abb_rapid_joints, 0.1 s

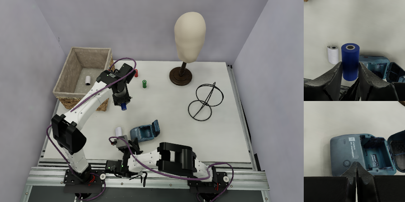R joints 86 124 76 -35 79 56, 183 61 57, 98 -3 -20, 6 -89 44, 0. L joints -32 104 105 -75 -15 -45, 328 125 189, 36 10 -93, 27 -96 1, 25. Camera -134 -28 991, 51 1 -86, 2 -100 0
T_ROB_R: MoveAbsJ [86.1,124.1,76.0,-35.1,79.1,55.9], vmax, fine, tool0;
T_ROB_R: g_MoveTo 0.0;
T_ROB_L: MoveAbsJ [-31.9,104.4,105.1,-74.8,-15.1,-45.5], vmax, fine, tool0;
T_ROB_L: g_MoveTo 25.1;

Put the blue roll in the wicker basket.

T_ROB_R: MoveAbsJ [85.6,125.8,75.5,-34.9,73.0,56.2], vmax, fine, tool0;
T_ROB_L: MoveAbsJ [-25.1,104.1,112.7,-76.8,-15.0,-37.0], vmax, fine, tool0;
T_ROB_L: g_MoveTo 10.4;
